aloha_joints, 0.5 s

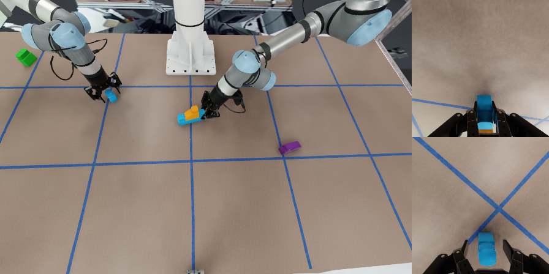R joints 24 -96 115 -67 105 212, 275 -378 24, 0 0 -100, -64 77 0, 75. L joints -24 -120 -85 -140 -105 -188, 386 46 24, 12 -49 -86, 97 25 0, 32. Camera 805 4 703, -41 7 -91, 6 100 5
[-0.420, -2.089, -1.492, -2.443, -1.836, -3.278, 0.36, 0.412, -1.671, 2.010, -1.174, 1.840, 3.708, 0.86]

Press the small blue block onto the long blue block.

[-0.420, -2.088, -1.492, -2.439, -1.837, -3.278, 0.17, 0.413, -1.670, 2.010, -1.174, 1.840, 3.708, 0.40]
